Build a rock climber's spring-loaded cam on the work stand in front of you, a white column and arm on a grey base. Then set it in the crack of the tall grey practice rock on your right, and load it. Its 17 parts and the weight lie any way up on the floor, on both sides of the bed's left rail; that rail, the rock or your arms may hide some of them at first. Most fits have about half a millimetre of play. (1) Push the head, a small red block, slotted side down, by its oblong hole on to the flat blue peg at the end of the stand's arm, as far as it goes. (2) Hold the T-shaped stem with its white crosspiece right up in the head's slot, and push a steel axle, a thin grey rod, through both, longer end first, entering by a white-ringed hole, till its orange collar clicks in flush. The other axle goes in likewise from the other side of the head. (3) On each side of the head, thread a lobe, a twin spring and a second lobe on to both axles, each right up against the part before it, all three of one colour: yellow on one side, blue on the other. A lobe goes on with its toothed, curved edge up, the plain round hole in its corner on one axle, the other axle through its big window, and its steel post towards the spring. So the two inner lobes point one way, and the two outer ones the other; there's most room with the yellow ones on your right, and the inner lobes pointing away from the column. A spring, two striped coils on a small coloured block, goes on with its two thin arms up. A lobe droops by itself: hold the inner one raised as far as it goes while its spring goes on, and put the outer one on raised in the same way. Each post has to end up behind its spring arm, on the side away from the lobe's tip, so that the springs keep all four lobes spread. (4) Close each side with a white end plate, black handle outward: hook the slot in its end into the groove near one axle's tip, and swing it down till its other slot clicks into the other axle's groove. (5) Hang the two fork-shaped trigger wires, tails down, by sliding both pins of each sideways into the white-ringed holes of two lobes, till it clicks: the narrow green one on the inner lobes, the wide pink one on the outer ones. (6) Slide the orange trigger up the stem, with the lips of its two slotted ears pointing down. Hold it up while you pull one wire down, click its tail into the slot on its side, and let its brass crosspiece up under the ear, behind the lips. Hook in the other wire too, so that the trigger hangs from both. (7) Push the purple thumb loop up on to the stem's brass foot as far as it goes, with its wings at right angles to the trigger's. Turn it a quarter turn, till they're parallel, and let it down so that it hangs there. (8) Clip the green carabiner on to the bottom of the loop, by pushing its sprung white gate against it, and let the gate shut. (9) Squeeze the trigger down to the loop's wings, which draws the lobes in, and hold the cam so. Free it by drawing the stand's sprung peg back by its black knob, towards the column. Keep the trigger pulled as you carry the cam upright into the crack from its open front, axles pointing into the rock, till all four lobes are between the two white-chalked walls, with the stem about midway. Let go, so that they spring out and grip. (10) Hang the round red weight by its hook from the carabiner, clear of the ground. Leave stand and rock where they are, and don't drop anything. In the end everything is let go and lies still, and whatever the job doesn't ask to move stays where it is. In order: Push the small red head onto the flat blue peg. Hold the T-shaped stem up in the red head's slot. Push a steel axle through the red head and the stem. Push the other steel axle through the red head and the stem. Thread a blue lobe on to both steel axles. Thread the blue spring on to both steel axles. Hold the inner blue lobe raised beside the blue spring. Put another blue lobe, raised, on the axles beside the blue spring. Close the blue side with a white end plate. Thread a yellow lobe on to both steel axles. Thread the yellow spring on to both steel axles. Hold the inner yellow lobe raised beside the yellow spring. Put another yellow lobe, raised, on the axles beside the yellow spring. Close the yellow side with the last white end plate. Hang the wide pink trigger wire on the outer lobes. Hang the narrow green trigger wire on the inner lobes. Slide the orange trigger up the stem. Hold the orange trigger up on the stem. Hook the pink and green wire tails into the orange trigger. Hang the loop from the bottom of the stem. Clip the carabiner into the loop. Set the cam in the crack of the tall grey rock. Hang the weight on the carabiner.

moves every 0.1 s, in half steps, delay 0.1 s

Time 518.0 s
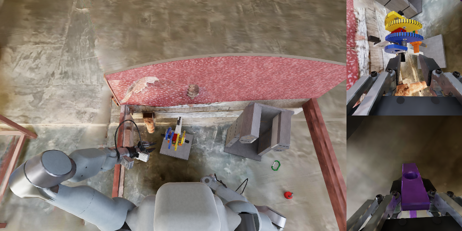C566 R545879272493600493427500568022e619773228 L476774324567563539478567430030e410640267

R499512502
R500512500
R498514499
R498512499
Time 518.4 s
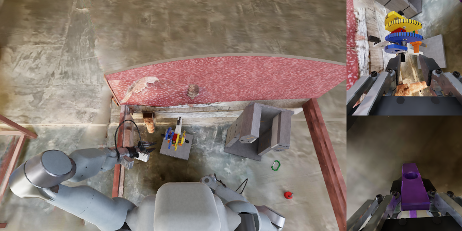C566 R545881272493599493427500568022e618774228 L476774324567563539478567430030e410640267

R498512499
R500514500
R500512500
R501506498
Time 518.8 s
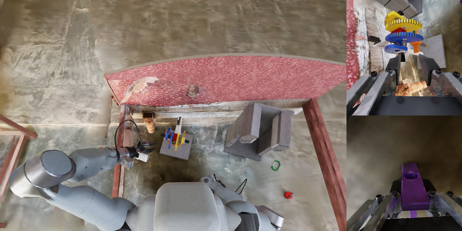C566 R545884272493599493427500568022e617775228 L476774324567563539478567430030e410640267

R500500500
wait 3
R500500500500500500525
R500498500500500500525
R500498500500500500522
